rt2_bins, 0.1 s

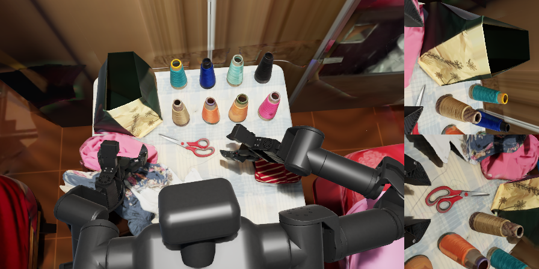R 351 -116 171, 33 54 -77, 87 -49 3, 52. L 363 223 230, 78 -12 -62, -16 -99 0, 108. Camera 27 -20 1331, 30 -1 -95, -7 -100 -1

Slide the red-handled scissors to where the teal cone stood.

0 124 119 133 134 127 123 129 128 128 128 128 128 128 0
